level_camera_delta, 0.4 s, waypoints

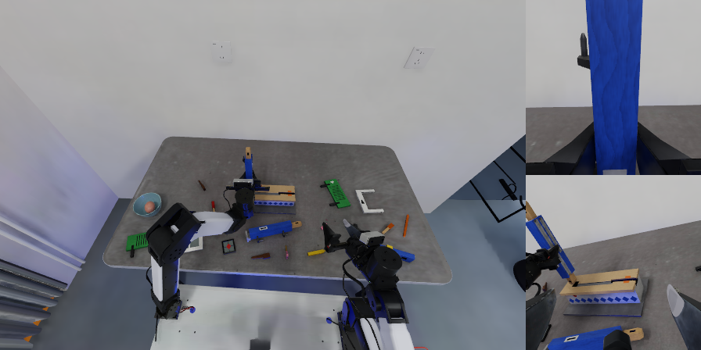R 239 631 319, -36 18 92, 88 39 27, 89. L -46 684 572, 4 3 100, 100 -1 -4, 26. Camera 890, 1 77 64, 100 -1 0

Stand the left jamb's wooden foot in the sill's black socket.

L500508500500501499474
